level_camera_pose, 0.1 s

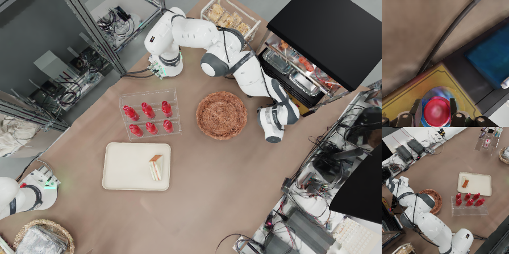R 524 1139 439, 34 46 82, -58 -59 56, 34. Camera 1214, 0 98 21, 100 0 0
R631785360534546582442441556034

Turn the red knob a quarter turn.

R631785360523536591454422542000
